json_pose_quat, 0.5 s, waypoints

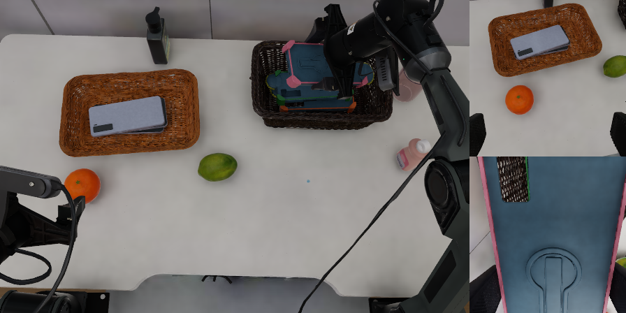R 452 -151 213, 21 38 -90, -95 -15 -29, 80. L 158 273 301, 65 -15 -74, -17 -98 4, 100. Camera 3 1 907, 35 0 -94, 2 -100 1
{"right": {"position": [0.452, -0.151, 0.213], "rotation": [0.222, -0.756, 0.615, 0.040], "gripper": 0.080}, "left": {"position": [0.158, 0.273, 0.301], "rotation": [0.049, 0.931, -0.075, 0.355], "gripper": 0.100}}

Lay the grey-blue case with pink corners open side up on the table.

{"right": {"position": [0.419, -0.141, 0.282], "rotation": [0.356, -0.790, 0.498, 0.034], "gripper": 0.039}, "left": {"position": [0.177, 0.209, 0.321], "rotation": [0.194, 0.927, -0.099, 0.304]}}
